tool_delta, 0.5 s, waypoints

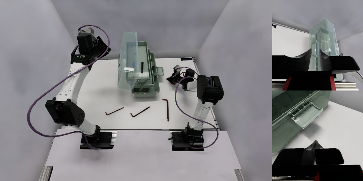R 258 810 592, -68 32 67, 72 9 69, 0. L -193 497 595, 21 35 91, 86 -51 0, 30. Camera 854, -2 86 51, 100 2 0

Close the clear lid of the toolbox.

R530507542520513483500 L479472511477502469501
